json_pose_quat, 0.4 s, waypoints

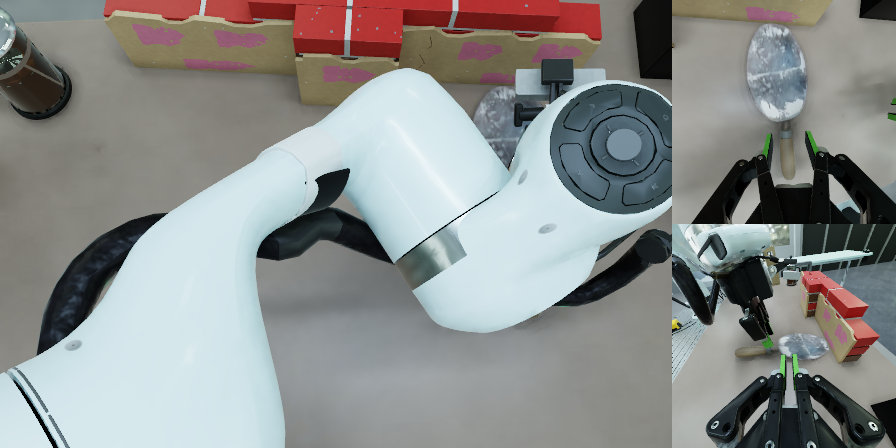R 501 -339 122, 18 91 -37, 98 -20 -1, 13. L 467 -215 65, 18 -21 -96, -10 -98 19, 55. Camera 300 5 650, 27 0 -96, -5 -100 -1
{"right": {"position": [0.501, -0.339, 0.122], "rotation": [0.358, -0.643, -0.523, -0.431], "gripper": 0.013}, "left": {"position": [0.467, -0.215, 0.065], "rotation": [0.102, 0.989, -0.041, 0.096], "gripper": 0.055}}

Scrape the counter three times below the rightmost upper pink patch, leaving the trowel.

{"right": {"position": [0.493, -0.347, 0.126], "rotation": [0.363, -0.643, -0.522, -0.427], "gripper": 0.074}, "left": {"position": [0.451, -0.202, 0.100], "rotation": [0.100, 0.990, -0.046, 0.091], "gripper": 0.089}}
